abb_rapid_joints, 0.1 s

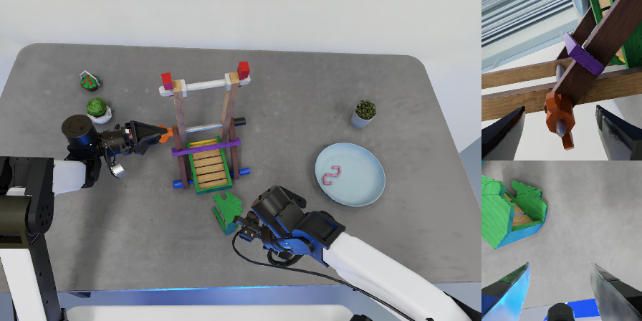R joints 46 75 55 -48 1 65, 211 -98 107, 22 24 -94, -32 -90 -31, 50. L joints -1 125 64 62 76 112, 456 133 136, 24 -97 0, 34 9 -94, 61. Camera 3 -1 842, 48 -7 -88, -1 -100 8
T_ROB_R: MoveAbsJ [45.5,75.2,54.8,-48.3,0.8,65.5], vmax, fine, tool0;
T_ROB_R: g_MoveTo 49.8;
T_ROB_L: MoveAbsJ [-0.6,125.2,64.1,62.1,76.0,111.7], vmax, fine, tool0;
T_ROB_L: g_MoveTo 61.0;

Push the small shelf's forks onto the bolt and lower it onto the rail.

T_ROB_R: MoveAbsJ [50.3,70.5,48.8,-41.6,8.3,60.3], vmax, fine, tool0;
T_ROB_R: g_MoveTo 49.0;
T_ROB_L: g_MoveTo 61.9;
